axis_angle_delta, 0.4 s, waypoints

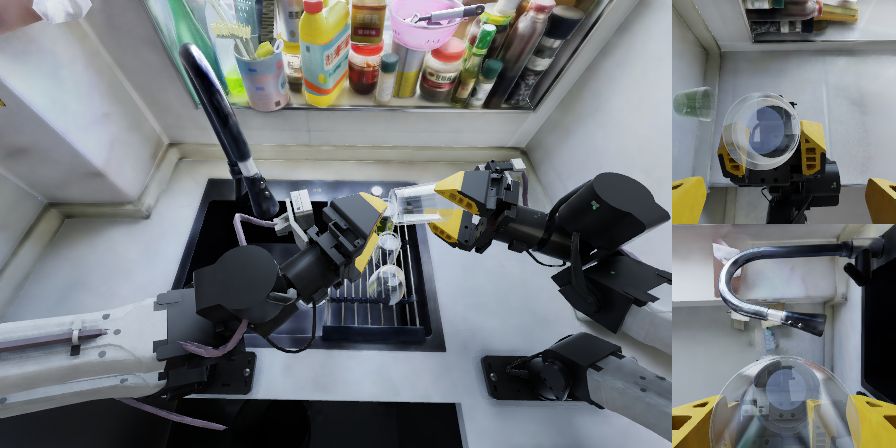R 218 -87 250, 36 93 -2, -2 -2 -100, 60. L 168 13 266, 66 -76 0, 0 0 100, 80. Camera -20 59 584, 51 1 -86, 2 -100 0

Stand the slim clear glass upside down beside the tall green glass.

right position: -0.3 0.4 0.5; rotation: 0.24 -0.25 0.94 0.9; gripper: 4.5
left position: -0.6 0.1 -0.9; rotation: 0.27 0.42 -0.87 1.7; gripper: 8.1
